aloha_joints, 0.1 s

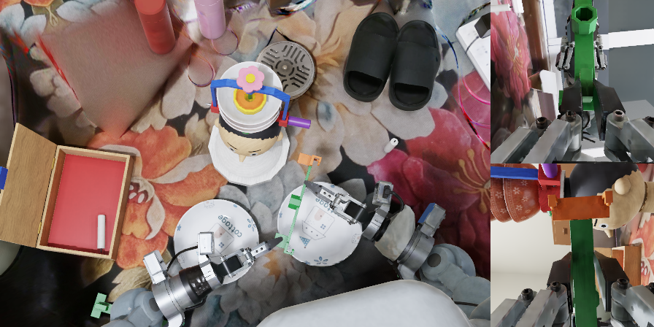R joints -93 59 11 86 88 -13 -48, 304 -105 232, 72 70 0, 8 -9 -99, 19. L joints 65 -50 28 -74 -89 17 60, 218 -22 218, 23 -97 9, -8 8 99, 10. Camera 118 64 1436, 21 -5 -98, -24 -97 0
[1.135, -0.880, 0.492, -1.291, -1.550, 0.294, 1.046, 0.10, -1.626, 1.033, 0.198, 1.493, 1.528, -0.225, -0.838, 0.19]

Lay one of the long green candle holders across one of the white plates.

[1.135, -0.880, 0.492, -1.292, -1.551, 0.294, 1.044, 0.00, -1.626, 1.033, 0.198, 1.493, 1.529, -0.225, -0.838, 0.34]
